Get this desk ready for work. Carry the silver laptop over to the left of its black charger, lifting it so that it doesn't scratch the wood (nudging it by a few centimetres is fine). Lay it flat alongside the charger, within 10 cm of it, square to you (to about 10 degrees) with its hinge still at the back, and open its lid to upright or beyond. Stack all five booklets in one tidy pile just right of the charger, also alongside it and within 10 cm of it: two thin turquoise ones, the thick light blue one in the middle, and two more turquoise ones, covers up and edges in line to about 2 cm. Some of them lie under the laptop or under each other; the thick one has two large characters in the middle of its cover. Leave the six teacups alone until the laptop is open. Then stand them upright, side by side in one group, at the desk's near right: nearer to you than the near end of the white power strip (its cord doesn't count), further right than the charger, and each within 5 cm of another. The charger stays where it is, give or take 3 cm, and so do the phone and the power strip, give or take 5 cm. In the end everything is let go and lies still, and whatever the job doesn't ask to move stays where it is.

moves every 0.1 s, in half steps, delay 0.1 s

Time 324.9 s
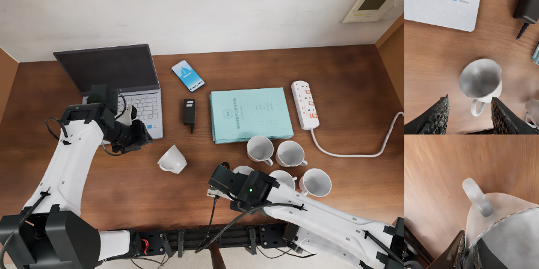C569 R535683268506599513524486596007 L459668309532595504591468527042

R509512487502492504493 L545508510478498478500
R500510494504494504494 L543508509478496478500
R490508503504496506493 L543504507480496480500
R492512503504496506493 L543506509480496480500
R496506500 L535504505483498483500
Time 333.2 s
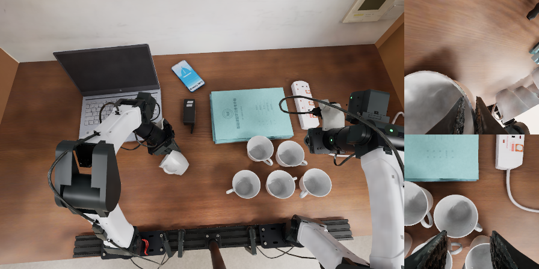C569 R582655301497594533600501506040 L481687308553581476581461544010

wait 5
L502478496510512499490
L501458492520524496490
L503448492528536496490
L506440498538540493490
L511444507544542492490
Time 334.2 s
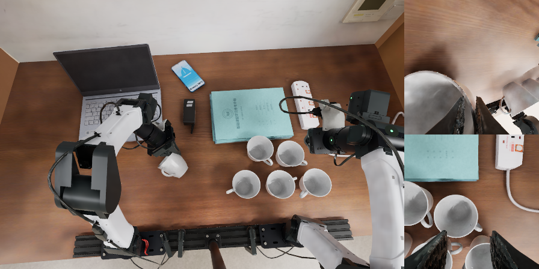C569 R582655301498594533600501506040 L482685305551582473585457530010

L515454507544542492490
L514462505542542493490
L514466505542542493490
L514468503542542493490
L514472501542542493490
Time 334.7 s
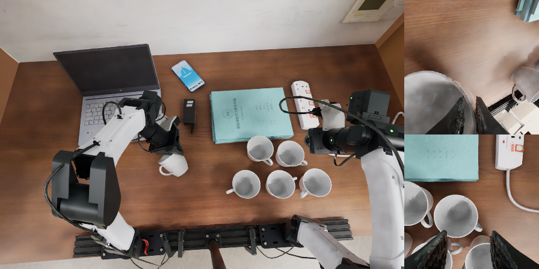C569 R582655301498594533600501506040 L485681304548585477586450495010

L514474495540542493490
L513478491540542493490
L513478493540542493490
L513476493540542493490
L513476493538542493490
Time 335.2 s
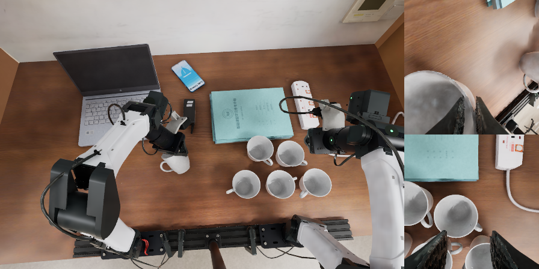C569 R582655301498594533600501506040 L488680302547587483578450462010

L513476493538542493490
L513476493540542493490
L513476493540542493490
L513476493540544493490
L516476495539544491490
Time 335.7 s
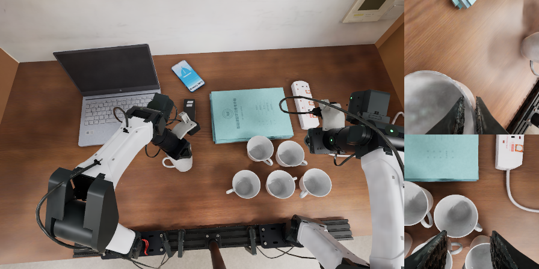C569 R582655301498594533600501506040 L491679300547587487561458433010

L517478493539544491490
L519478492540542493490
L523480490540542493490
L527482490540542493490
L527484488537542491490
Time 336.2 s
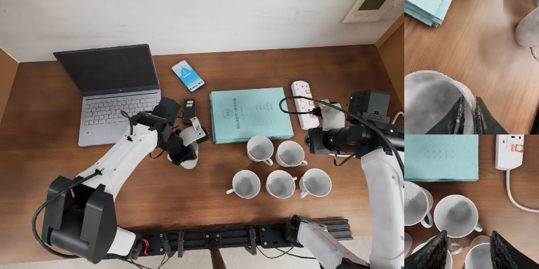C569 R582655301498594533600501506040 L496679298548587493537472411010

L529484488537542491490
L529484488537542491490
L531482487537542491490
L531482487537542491490
L531482487539542491490
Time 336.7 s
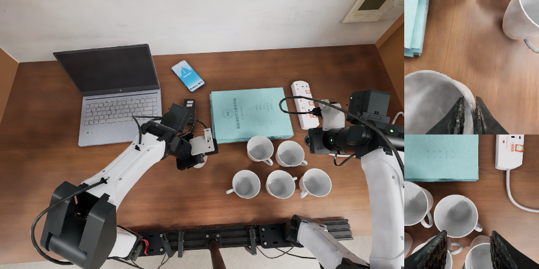C569 R582655301498594533600501506040 L502680295551586496509489401010

L531484487539542491490
L529484488539540491490
L531482489537540491490
L531482489538540493490
L542484495535538491490
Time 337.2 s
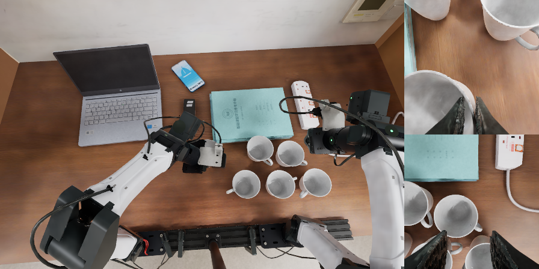C569 R582655301498594533600501506040 L509682292554584499482510402010

L552488496533534491490
L554494502524522494490
L546502504514512497490
L535506511506502500490
L528502518506498498490
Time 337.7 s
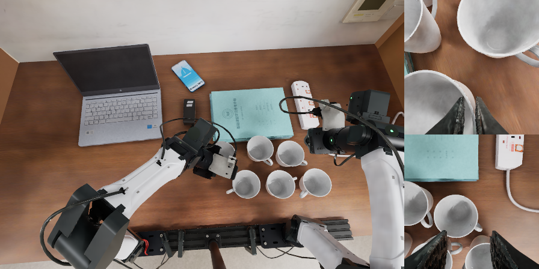C569 R582655301498594533600501506040 L517684290556583499466522409010

L524498520506496496490
L520494522506496496490
L516492519506496496490
L513494517506496496490
L511500515504496496490
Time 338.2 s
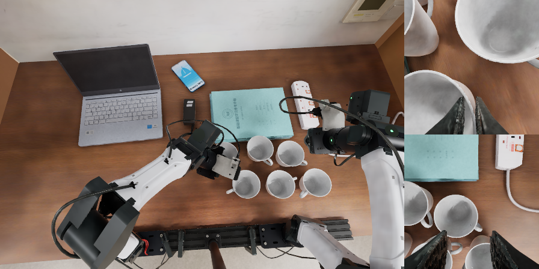C569 R582655301498594533600501506040 L520687291556583501466524409010

L507504511
L505510508
L500510504
L498508502
L496508500
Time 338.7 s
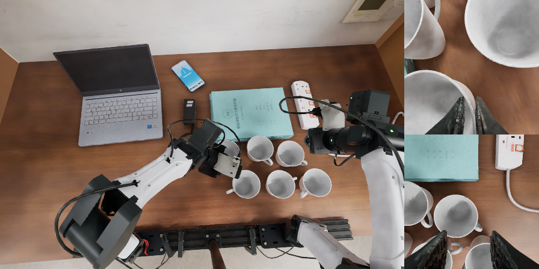C569 R582655301498594533600501506040 L521687293558581502466527410010

L496508500
L496508500
L496508500
L496508498
L496508498
L496508498
L496508496
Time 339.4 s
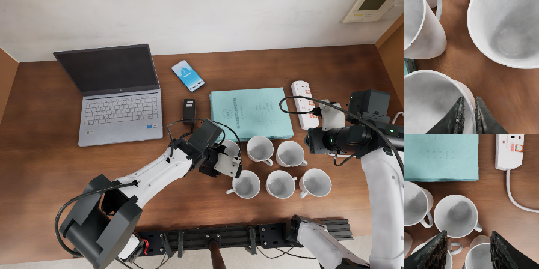C569 R582655301498594533600501506040 L521687293558581503467527409010

L496508496
L496506496498500502536
L496504496498500502536
L498502496498500502523
L500490500
L496480502
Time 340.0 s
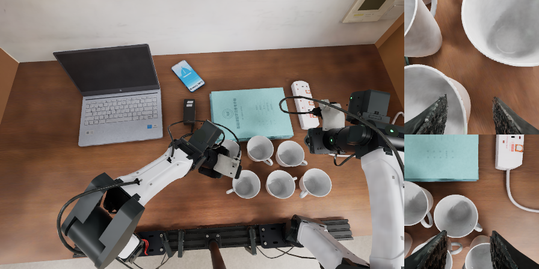C569 R582655301498594533600501506040 L521688292557582502467525409045

L490472503
L484458503
L481442508506500496500
L473420514509500493500
L471404518513502491500
